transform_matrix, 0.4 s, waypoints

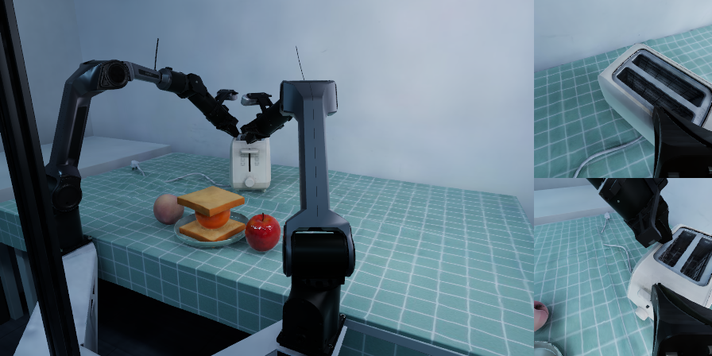R 463 80 183, 28 77 -58, 94 -34 0, 0. L 536 179 180, 67 -26 -70, -36 -93 0, 0. Camera -426 -435 371, 85 44 -29, 46 -89 0
right matrix: 0.198 0.939 0.282 0.463 0.540 -0.344 0.768 0.080 0.818 0.000 -0.575 0.183; gripper: 0.000
left matrix: 0.650 -0.359 0.670 0.536 -0.246 -0.933 -0.261 0.179 0.719 0.005 -0.695 0.180; gripper: 0.000

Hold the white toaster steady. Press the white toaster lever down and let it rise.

right matrix: 0.197 0.938 0.284 0.462 0.539 -0.345 0.768 0.080 0.819 0.002 -0.574 0.154
left matrix: 0.652 -0.369 0.662 0.536 -0.260 -0.930 -0.262 0.178 0.712 -0.001 -0.702 0.160
